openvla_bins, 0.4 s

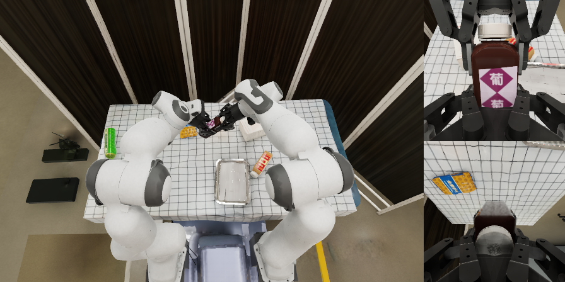R 28 -85 1160, -72 37 58, 6 87 -49, 46. L 3 -65 1193, 69 33 65, 6 87 -49, 46. Camera 1253, -2 -49 -87

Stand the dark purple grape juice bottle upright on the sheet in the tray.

121 126 124 132 180 98 17 130 128 128 130 180 99 18
